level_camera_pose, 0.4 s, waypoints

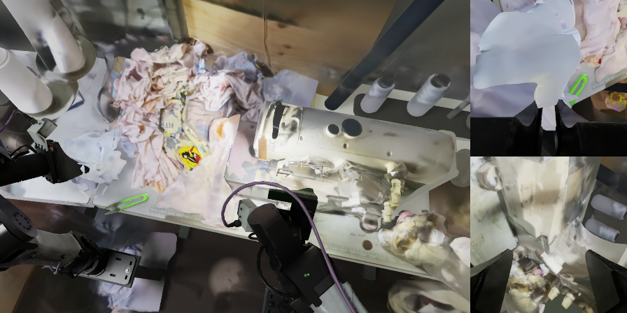R 157 704 180, 17 66 73, 13 -75 65, 86. L -405 764 304, 65 57 51, 76 -50 -41, 10. Camera 867, 0 91 40, 100 0 0
R539676295517566573513425565086 L399691326565557551576450459010

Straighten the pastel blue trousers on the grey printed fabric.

R539676295517566573513425565087 L399694327564557551576451459004
